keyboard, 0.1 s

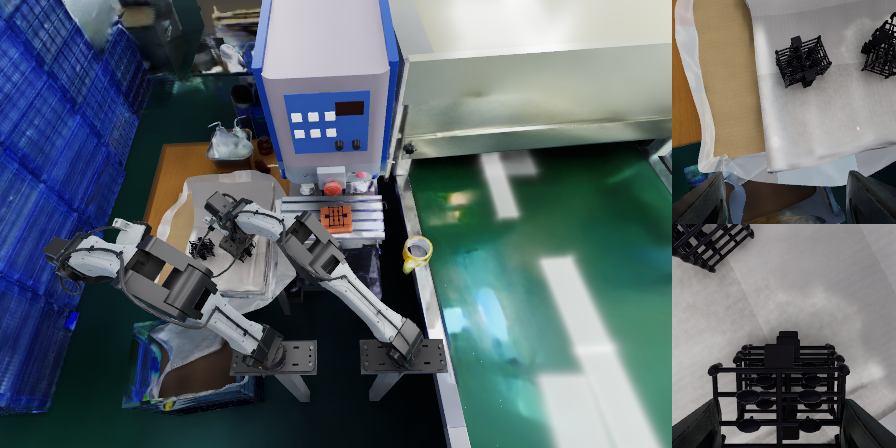R -309 963 517, -28 95 17, 48 -1 88, 62. L -488 822 399, 9 84 53, 99 -1 -16, 61. Camera 1106, -1 85 52, 100 1 0

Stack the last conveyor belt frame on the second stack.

R> d1 f2 w1 x7
